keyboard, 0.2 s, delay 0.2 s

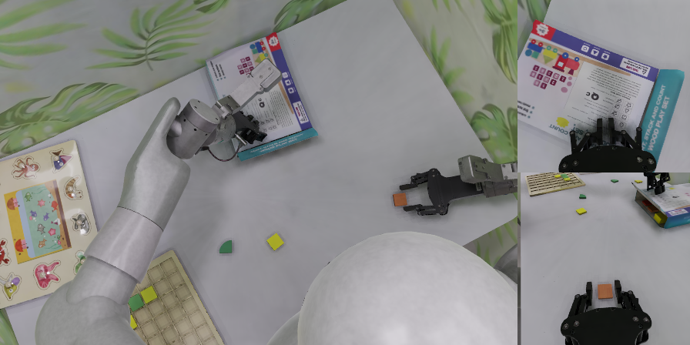R 300 1090 239, -89 44 -11, -12 -1 99, 35. L -16 1073 389, 37 85 37, 70 1 -71, 9. Camera 1124, 0 97 26, 100 0 0

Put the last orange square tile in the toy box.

R> d1 f6 w2
